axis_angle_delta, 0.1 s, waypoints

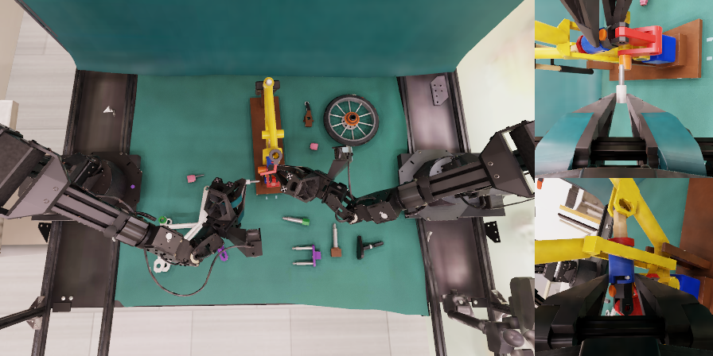R 20 -6 150, 53 79 -30, 24 -48 -85, 27. L -20 72 146, 76 -46 -46, -53 -3 -85, 10. Camera -150 25 793, 22 -2 -97, 0 -100 2

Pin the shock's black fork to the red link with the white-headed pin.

right position: 0.0 0.0 0.1; rotation: -0.46 0.87 0.18 0.2; gripper: 0.0
left position: 0.1 -0.7 0.0; rotation: 0.64 -0.26 0.72 0.4; gripper: 0.0
